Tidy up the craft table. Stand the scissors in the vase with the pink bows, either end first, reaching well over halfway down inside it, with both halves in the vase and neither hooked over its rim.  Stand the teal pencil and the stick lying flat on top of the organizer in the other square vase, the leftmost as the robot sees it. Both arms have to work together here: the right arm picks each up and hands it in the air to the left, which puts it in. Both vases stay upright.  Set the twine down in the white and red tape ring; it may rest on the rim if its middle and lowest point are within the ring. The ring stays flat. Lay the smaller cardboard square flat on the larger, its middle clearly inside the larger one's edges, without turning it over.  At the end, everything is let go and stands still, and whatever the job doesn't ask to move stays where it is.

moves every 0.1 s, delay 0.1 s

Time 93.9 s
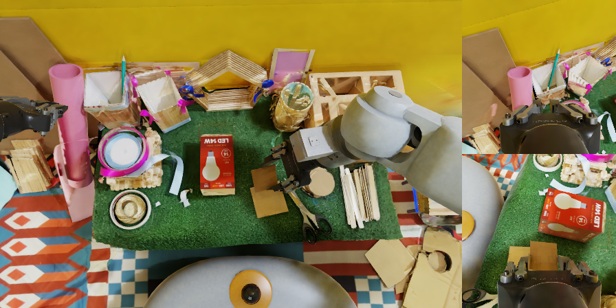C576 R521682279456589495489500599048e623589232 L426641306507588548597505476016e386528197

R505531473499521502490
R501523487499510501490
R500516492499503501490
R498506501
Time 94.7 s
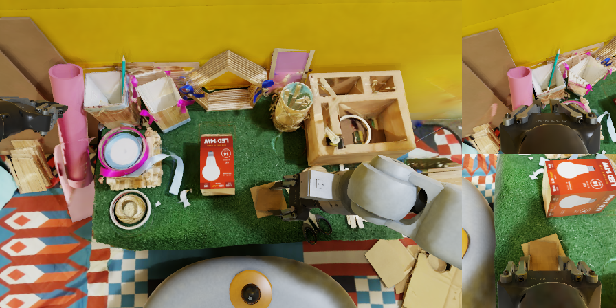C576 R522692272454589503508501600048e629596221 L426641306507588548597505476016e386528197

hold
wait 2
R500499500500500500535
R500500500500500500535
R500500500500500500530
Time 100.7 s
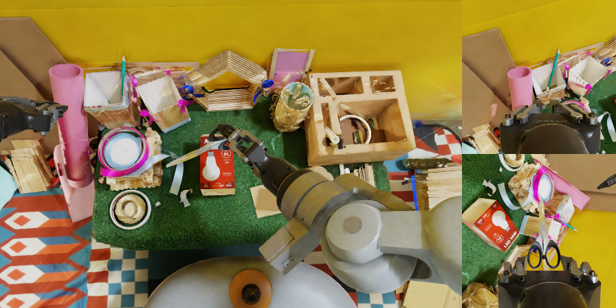C576 R495637296450563560442425530058e602532244 L426641306507588548597505476016e386528197

R454463546530469469490
R454466546530468468490
R453471548530468468490e436477492
R451475549530469468490e457500502
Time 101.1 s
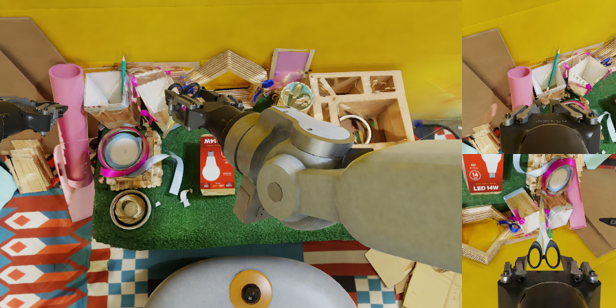C576 R476625311449561561414460468058e571512243 L426641306507588548597505476016e386528197

R461492539523477477490
R468508526515484485490
R486513512506493492490e502525516
R493505503e505512508
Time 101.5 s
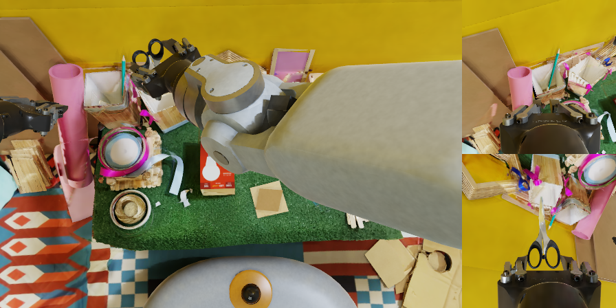C576 R463624324449559563423501437058e560516246 L426641306507588548597505476016e386528197

R497500499
R498499500
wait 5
R498515500
R496530501
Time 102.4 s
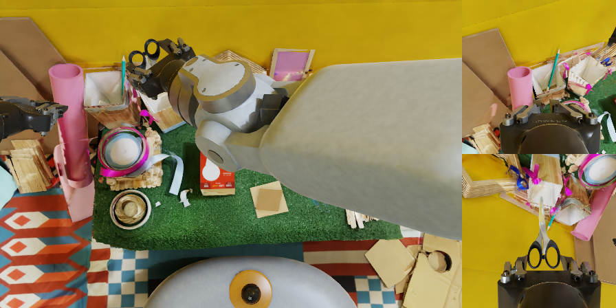C576 R461625325449558563423501436058e561520249 L426641306507588548597505476016e386528197

R497547499e506545522
R499554499e510553523
R499554497
R500550497
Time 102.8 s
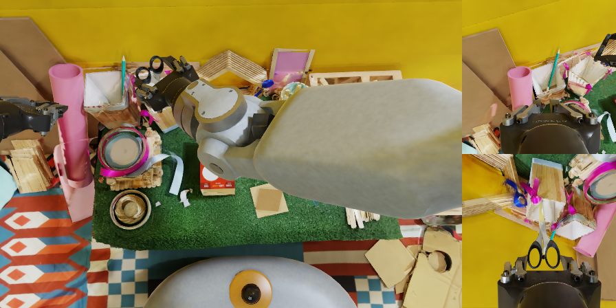C576 R460644325448558563423501436058e563536256 L426641306507588548597505476016e386528197

R501537499e509541511
R502529499e516539509
R500514500
R499505499
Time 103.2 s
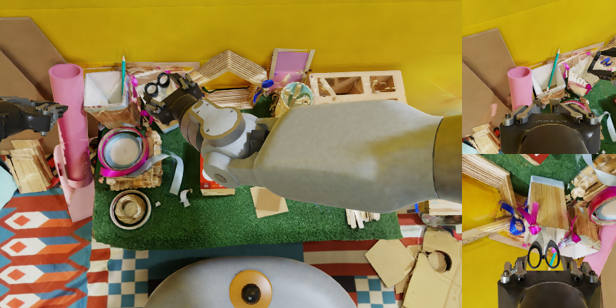C576 R460655325449559563423501436058e565548259 L426641306507588548597505476016e386528197

hold
hold
hold
R500500500500500500519
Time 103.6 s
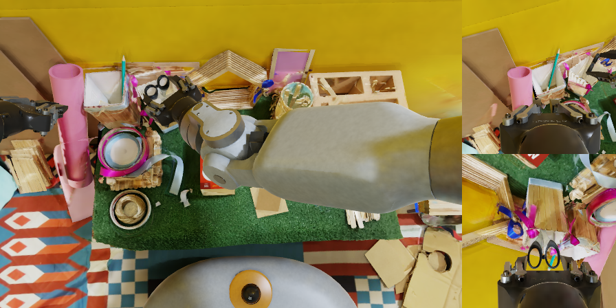C576 R460655325449559563423501436058e565550260 L426641306507588548597505476016e386528197

R500500500500500500519
R500500500500500500516e514515502
R500500500500500500505e518519502
R507493491
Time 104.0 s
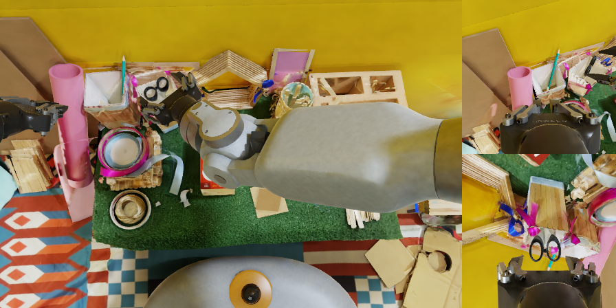C576 R460655325449558563423502436074e568551260 L426641306507588548597505476016e386528197

R513485481
R521475471e538488493
R526469466e546487490
R523472467
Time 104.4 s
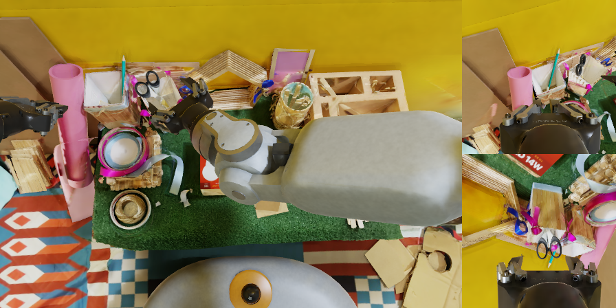C576 R467648318449559563423502437074e578550258 L426641306507588548597505476016e386528197

R516476472
R508487484
R502495494e508500498
Re504503500
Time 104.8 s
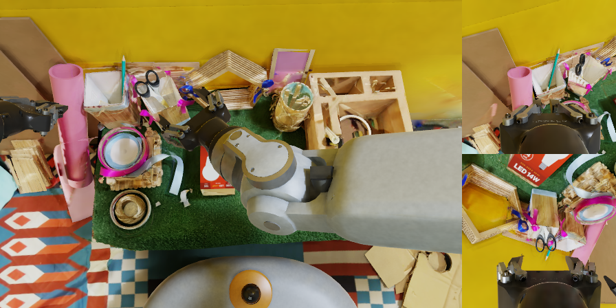C576 R473641310449558563423501436074e588545255 L426641306507588548597505476016e386528197

R500501498
R500501498
hold
hold
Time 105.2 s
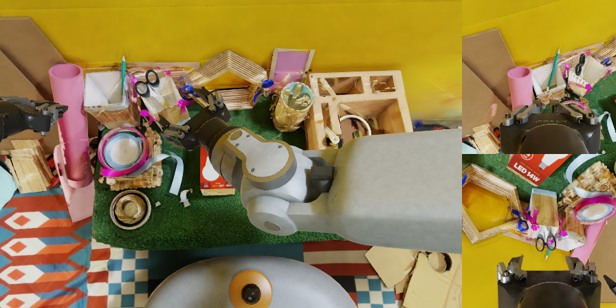C576 R473641310449558563423501436074e589546255 L426641306507588548597505476016e386528197

hold
hold
hold
hold
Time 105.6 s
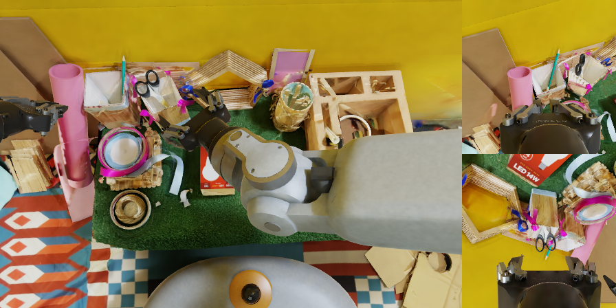C576 R473641309449558563423501436074e589546255 L426641306507588548597505476016e386528197

hold
hold
hold
hold
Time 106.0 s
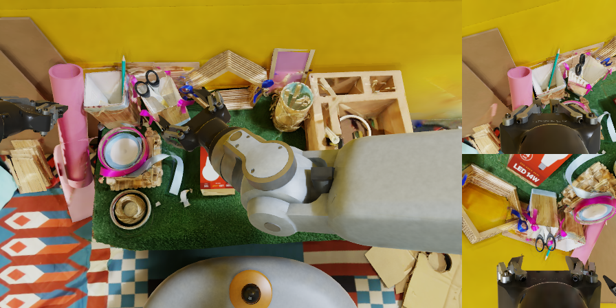C576 R473641309449558563423501436074e589546255 L426641306507588548597505476016e386528197

hold
hold
hold
hold
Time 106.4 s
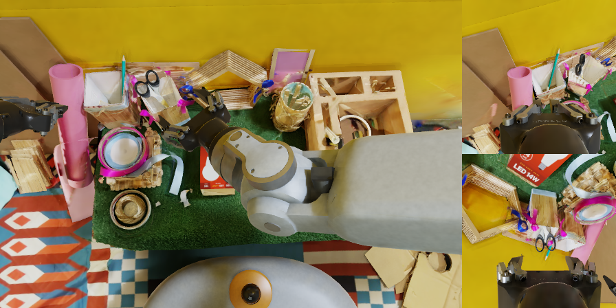C576 R473641309449558563423501436074e589546255 L426641306507588548597505476016e386528197

done
